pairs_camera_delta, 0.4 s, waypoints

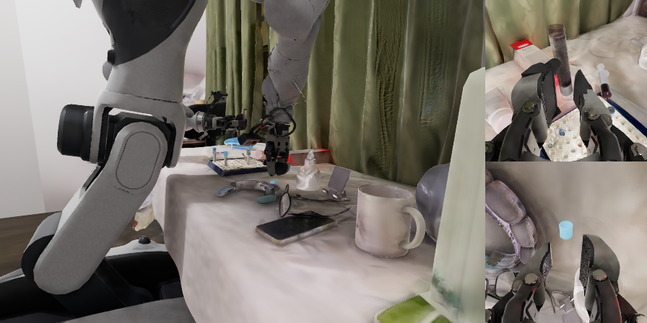R 97 33 906, -8 99 12, 66 -4 75, 28. L 3 -146 1147, 97 4 -24, -25 19 -95, 12. Camera 259, 0 -98 -21

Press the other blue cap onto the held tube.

R: position x=-2 y=+24 z=+2 rotation rx=-0.2 ry=+0.0 rz=+0.1 grip=+1 | L: position x=+0 y=+0 z=+0 rotation rx=+0.0 ry=-0.1 rz=+0.0 grip=-12
